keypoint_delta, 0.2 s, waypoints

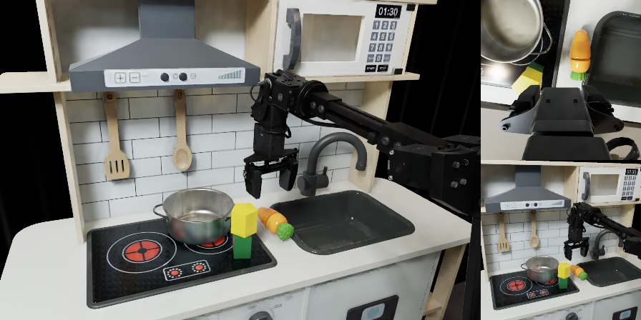R 56 246 509, 0 100 1, 86 -1 52, 51. Camera 352, 1 37 93, 100 -3 0

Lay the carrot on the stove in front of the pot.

R510511514494500496505501496
